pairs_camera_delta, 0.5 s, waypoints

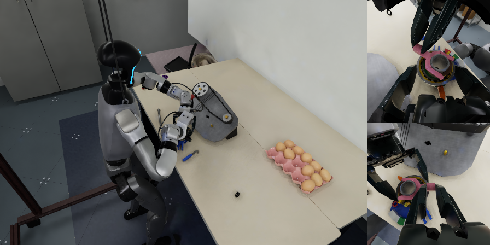R 27 43 1129, 48 2 88, 80 41 -45, 16. L 0 41 1174, -6 97 -24, -100 -5 3, 72. Camera 863, 0 -74 -67

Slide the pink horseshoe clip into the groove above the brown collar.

R: position x=+2 y=+0 z=-1 rotation rx=+0.2 ry=+0.8 rz=-0.2 grip=+12 | L: position x=+1 y=+0 z=+2 rotation rx=+0.2 ry=-0.8 rz=-1.0 grip=+10
